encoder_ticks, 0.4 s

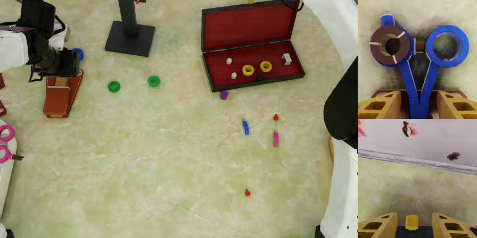R joints 9 130 123 -39 -1 -1, 602 -212 175, 68 12 -72, 17 -98 0, 33. L joints -7 118 78 -26 -2 -4, 467 266 17, 40 -1 -92, -2 -100 0, 34. Camera 2 3 707, 42 -4 -91, -2 -100 4
2151,3531,3451,1606,2037,2036,33,1973,3396,2940,1755,2030,2007,34

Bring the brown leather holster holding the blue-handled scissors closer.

2151,3531,3451,1606,2037,2036,34,1974,3398,2943,1758,2032,2011,0
